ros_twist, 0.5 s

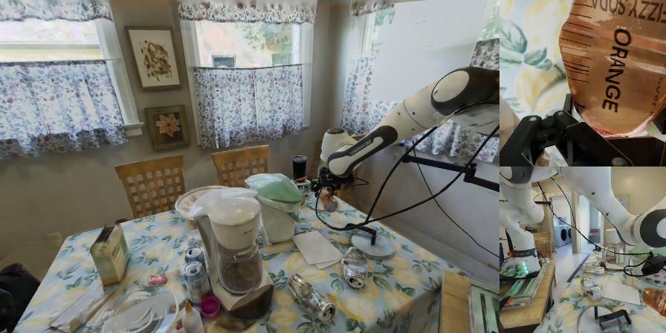R 591 -443 99, 15 -16 -98, 75 67 0, 73. Camera 230 476 639, 63 -69 -36, -75 -65 -6

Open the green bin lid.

twist: {linear: {x: 0.002, y: -0.004, z: -0.090}, angular: {x: 0.00, y: 0.00, z: -0.01}}
gripper: {position: 0.073}
